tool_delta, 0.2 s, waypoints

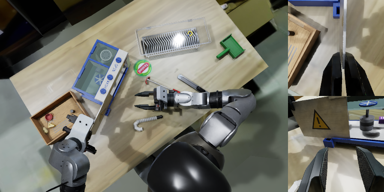R -23 752 103, -100 9 1, 2 16 99, 35. L -184 711 -8, 15 93 33, 91 0 -41, 3. Camera 835, 0 99 16, 100 0 0

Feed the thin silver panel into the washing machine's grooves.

R500500500500500500501 L505500502499500500497
